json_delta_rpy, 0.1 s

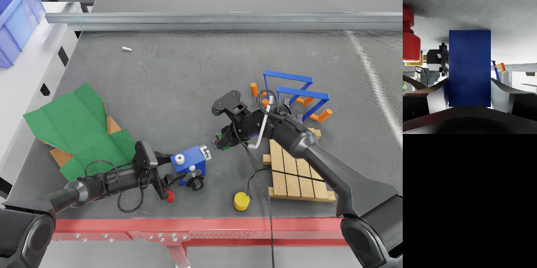R 417 -136 139, 48 21 -85, -52 85 -8, 22. L 358 27 74, 32 -89 -32, 94 34 0, 54. Camera 0 -9 746, 57 -5 -82, -10 -99 -1

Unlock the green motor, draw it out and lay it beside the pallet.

{"right": {"position": {"x": 1.1, "y": -3.7, "z": -0.5}, "rotation": {"roll": -0.2, "pitch": -0.2, "yaw": 0.1}, "grip": 0.00}, "left": {"grip": 0.16}}
